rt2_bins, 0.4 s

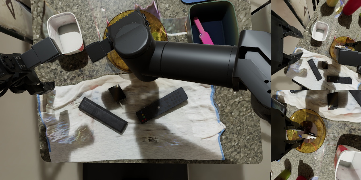R 500 -1 44, 18 -9 -98, 87 47 12, 39. L 361 258 138, 12 -9 -99, -86 -50 -6, 67. Camera 287 -3 857, 4 0 -100, 1 -100 0

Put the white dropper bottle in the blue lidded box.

0 128 128 118 128 128 128 172 128 128 128 128 128 128 98
